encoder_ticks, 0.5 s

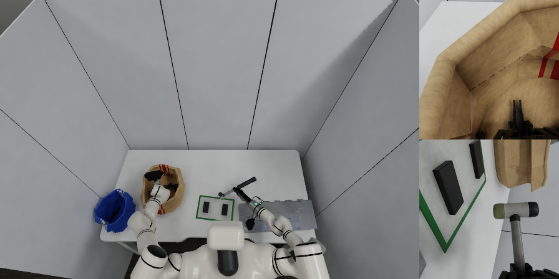R joints 11 114 -127 -49 -9 -26 -66, 424 -76 102, 73 59 -35, 21 28 93, 13. L joints -41 -104 108 34 156 41 -215, 479 376 23, 42 23 -88, 24 -96 -14, 17. Camera -104 41 1459, 54 1 -84, -2 -100 -3
2175,3341,600,1485,1951,1756,1298,13,1587,863,3279,2431,3825,2511,-393,17

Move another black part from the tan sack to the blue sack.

2175,3341,600,1485,1951,1756,1298,0,1584,863,3279,2425,3824,2510,-395,10
